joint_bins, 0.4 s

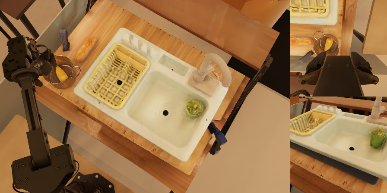R joints 52 8 -7 -1 87 138, 213 267 171, 1 1 -100, -100 -7 -1, 55. Camera 126 -110 854, 25 17 -95, 55 -83 0

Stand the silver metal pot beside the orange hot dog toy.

133 118 136 128 130 133 254
